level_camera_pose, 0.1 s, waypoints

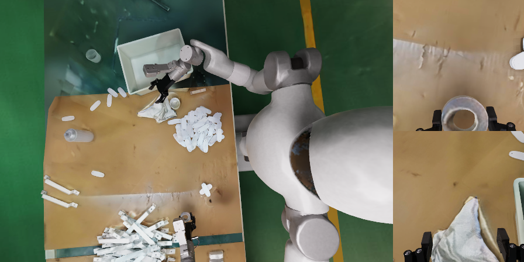R -196 793 227, -70 57 -43, -45 13 89, 71. L -54 871 -372, -10 90 43, 96 -3 29, 49. Camera 994, 0 100 7, 100 0 0
R451698307430557457455513589071 L487718157490590543596497529049

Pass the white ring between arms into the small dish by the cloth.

R451698298432555451452518586071 L484709169485578560596497527043
